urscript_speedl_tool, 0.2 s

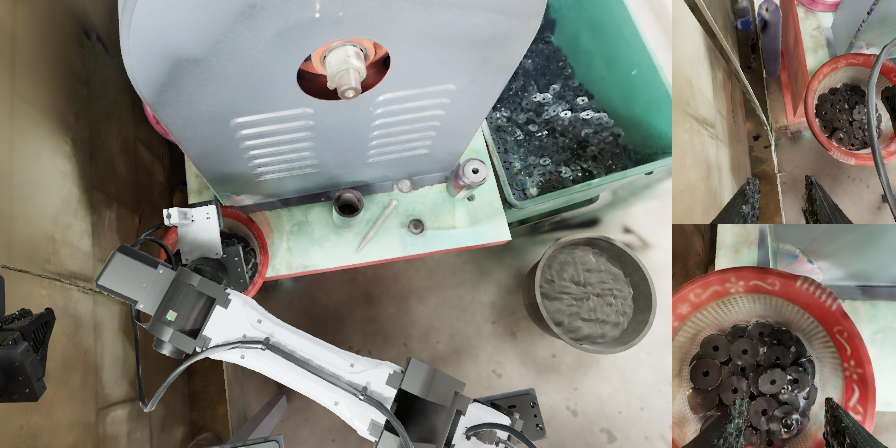R -181 653 124, -8 85 52, 99 -1 17, 39. L -339 496 17, 0 77 63, 100 -1 2, 24. Camera 801, 0 97 25, 100 0 0

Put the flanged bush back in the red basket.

speedl(in_tool([-0.001, 0.041, -0.056, 0.01, 0.01, 0.01]), a=5) # right
rq_move(148) # right
speedl(in_tool([0.000, 0.000, 0.000, 0.00, 0.00, 0.00]), a=5) # left
rq_move(188) # left
